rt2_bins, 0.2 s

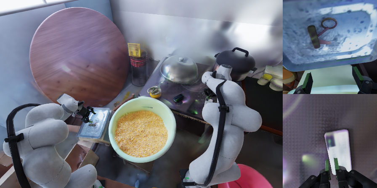R 571 -660 679, 0 0 -100, -56 -83 0, 13. L 530 428 566, -4 -46 -89, 98 -19 5, 87. Camera -107 -1 1517, 69 -3 -73, -8 -100 -3

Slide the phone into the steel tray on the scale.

0 130 119 124 128 129 134 99 128 128 128 128 128 128 1
